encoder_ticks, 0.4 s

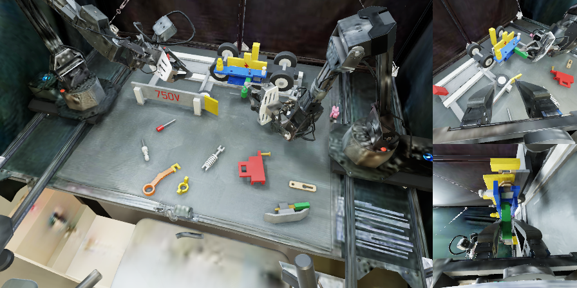R joints 11 23 56 -122 85 -99, 103 -88 109, 71 70 0, 1 -1 -100, 21. L joints -16 -12 41 68 51 -103, 50 94 187, 57 -60 -56, -71 -70 2, 42. Camera -563 -161 708, 57 15 -81, 25 -97 -1
2179,2315,2688,658,3020,922,21,1863,1913,2515,2818,2623,871,42

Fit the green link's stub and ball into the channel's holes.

2183,2322,2700,651,3017,937,10,1861,1919,2521,2823,2622,864,42
